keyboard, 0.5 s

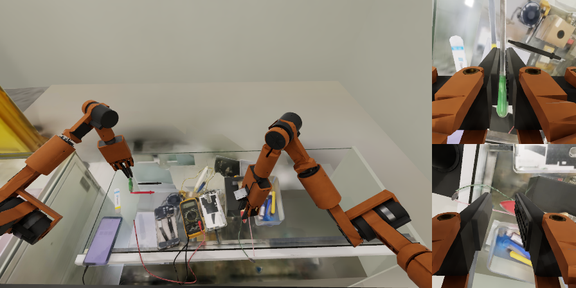R 94 636 317, -13 99 -3, -25 0 97, 24. L -352 684 504, 3 100 1, 94 -4 34, 5. Base. Camera 830, 0 71 70, 100 0 0

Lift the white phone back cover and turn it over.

R> a86 f57 k1 j4 z2 L> a58 f59 w15 k1 q1 j2 x5
